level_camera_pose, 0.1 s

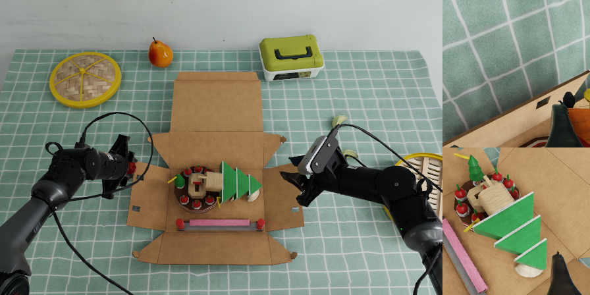R 149 655 301, -64 62 45, 58 1 81, 35. L -223 753 349, 17 90 39, 25 -42 87, 30. Camera 851, 0 88 47, 100 0 0
R537664325436562545558501581035 L444688337517590539525458587030

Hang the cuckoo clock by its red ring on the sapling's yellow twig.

L447688333526589538506459591024
